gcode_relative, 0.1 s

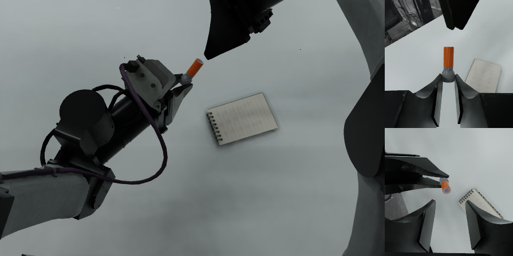R 373 -23 196, -4 76 -65, 75 -40 -52, 47. L 335 33 140, 71 -70 -4, -70 -70 -13, 18. Camera 0 1 702, 41 2 -91, 1 -100 -2

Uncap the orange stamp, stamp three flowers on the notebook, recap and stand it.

T1 G91 G1 X-0.1 Y0.2 Z0.4 A-0.1 B-0.1 C0.2 S46.2
T2 G91 G1 X0.0 Y0.0 Z0.0 A0.0 B0.0 C0.0 S0.0
